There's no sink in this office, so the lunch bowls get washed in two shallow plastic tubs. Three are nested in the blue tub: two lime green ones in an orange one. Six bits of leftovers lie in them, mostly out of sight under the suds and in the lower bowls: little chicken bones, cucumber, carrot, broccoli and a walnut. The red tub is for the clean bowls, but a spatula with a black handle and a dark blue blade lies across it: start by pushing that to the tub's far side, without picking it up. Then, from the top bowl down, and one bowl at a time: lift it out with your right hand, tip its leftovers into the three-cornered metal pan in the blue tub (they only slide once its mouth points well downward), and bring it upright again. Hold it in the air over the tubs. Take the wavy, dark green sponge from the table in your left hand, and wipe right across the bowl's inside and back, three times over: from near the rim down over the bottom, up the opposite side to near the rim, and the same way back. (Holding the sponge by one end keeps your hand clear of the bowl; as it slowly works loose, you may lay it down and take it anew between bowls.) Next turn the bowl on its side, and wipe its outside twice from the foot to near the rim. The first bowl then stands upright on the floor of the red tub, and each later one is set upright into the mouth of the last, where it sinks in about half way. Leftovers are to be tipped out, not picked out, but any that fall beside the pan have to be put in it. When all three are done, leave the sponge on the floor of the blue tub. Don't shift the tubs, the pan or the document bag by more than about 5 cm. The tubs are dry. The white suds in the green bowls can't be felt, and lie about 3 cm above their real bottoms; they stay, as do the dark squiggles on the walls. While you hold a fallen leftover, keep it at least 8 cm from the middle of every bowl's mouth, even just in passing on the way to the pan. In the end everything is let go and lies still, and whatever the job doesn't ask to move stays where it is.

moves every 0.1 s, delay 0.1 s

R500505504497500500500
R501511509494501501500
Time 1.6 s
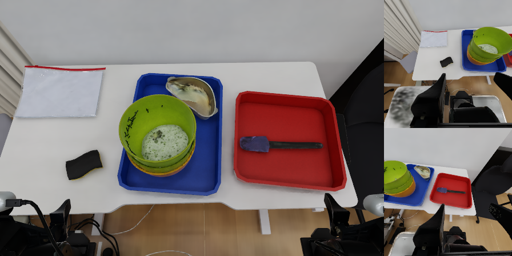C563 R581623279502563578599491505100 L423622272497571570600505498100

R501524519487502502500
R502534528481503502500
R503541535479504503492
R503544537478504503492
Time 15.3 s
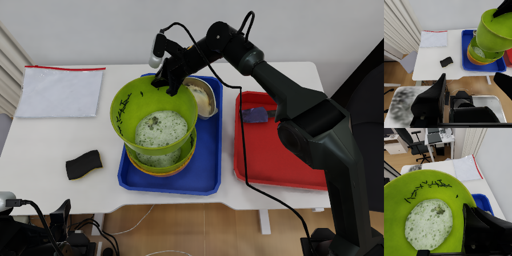C563 R472640358428570504511506599005 L423622272497571570600505498100

R511503511484518501495
R516504514479525500495
R517506515476529500496
R518507515475531500495
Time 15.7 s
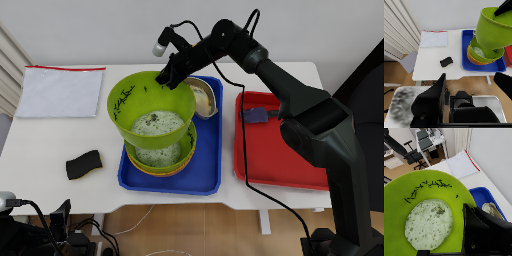C563 R476641362429570507532523592005 L423622272497571570600505498100

R518508515474531500495
R518510514475532500495
R517511513475532500496
R516513512475532500496
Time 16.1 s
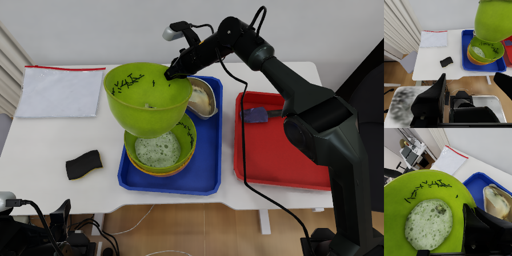C563 R483644365433574510560545566005 L423622272497571570600505498100

R516514512476532500496
R515516510476532500496
R514518509476532500496
R513521507476532500496 L498505504498500502500
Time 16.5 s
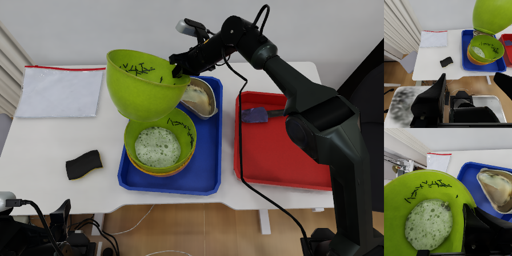C563 R489647367438577513578558526005 L423622272497571570600505498100

R512523506475532500496 L495510508497500503500
R511525503475531500496 L487525520493499507500
R511526501475530500496 L480536530490499511500
R510527498475528500496 L474546537488499515500
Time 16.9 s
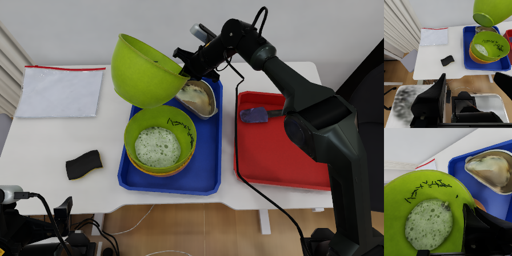C563 R492653366443581512579558480005 L421627276495575566600509498100

R510528496475526500496 L472550540489501517500
R509529494475524501496 L473548538490503517500
R508528493475523502496 L475544535492504515500
R505527493474521505496 L478540531494506512500
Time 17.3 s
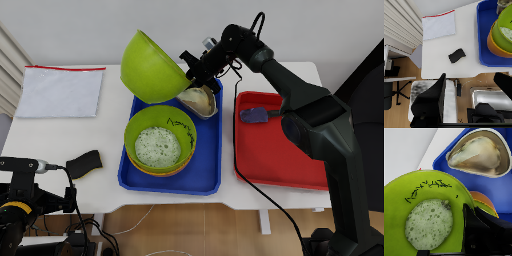C563 R495660362446584505567546442005 L412644287481583553596526494100

R503526493474519509496 L481539528495507509500
R501523494475517512496 L484538526495509505500
R501519496476516515496 L486538525496511503500
R500516497478514517496 L487539525497514499500
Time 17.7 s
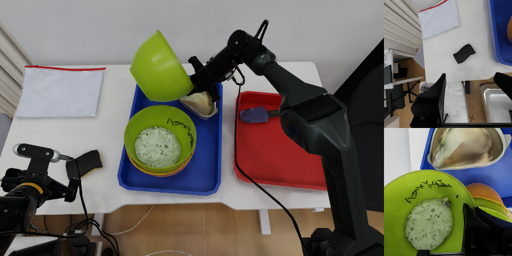C563 R496666360437578494545530416005 L405659297477585547593534484100

R501516497479513519496 L489540524498515495500
R501514498481513520496 L492540523501518489500
R501511499483512521496 L493538526504519485500
R501508501486512522496 L493536526508521482500
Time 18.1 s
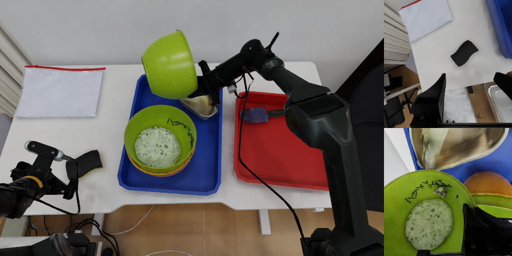C563 R496668359423563491526518405005 L401672303490589545591526468100

R501506501488511522496 L494536525511522480500
R500504501490511522496 L495535522515523480500
R500503501490511522496 L496535519517524479500
R499502500492511522496 L497529515517521482500
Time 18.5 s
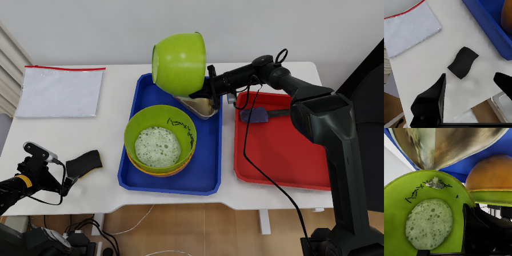C563 R495668361410543496508507401005 L397686311521581554586511450100

R499501500493510521496 L498523511516518484500
R500502499495508516496 L501515506512513488500
R500502499497505512496 L501509504509509491500
R500503497499502507496 L502503502505504494500
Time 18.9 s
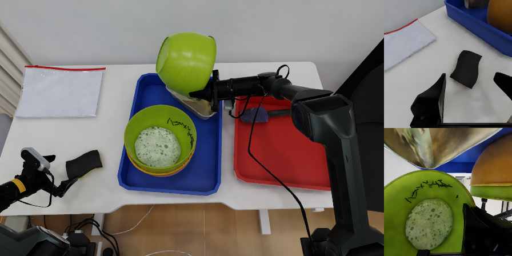C563 R495667362403525506494499400005 L395694316543567561576509436100

R500503496500500504496 L503501500503502496500
R500504495 L503499500501500497500
R500505494 L502499500
R500505494 L502499500
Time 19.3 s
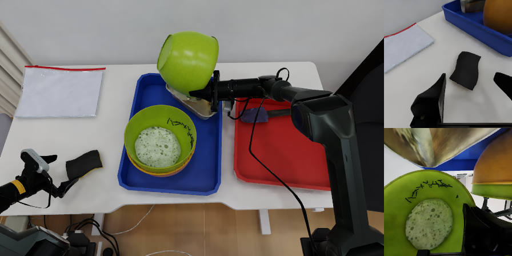C563 R494666363403521508492498400005 L395695316546564561575509434100

R500504495 L502499500
R500503497
R500501499
hold
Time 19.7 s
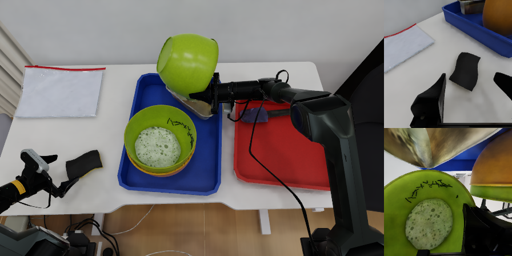C563 R494667361402520506493498400005 L396695316547563562575508434100

hold
hold
R504500499502500498496 L501502501
R507500498504499495496 L501503502
R516500495510497488496 L502506504500501499500
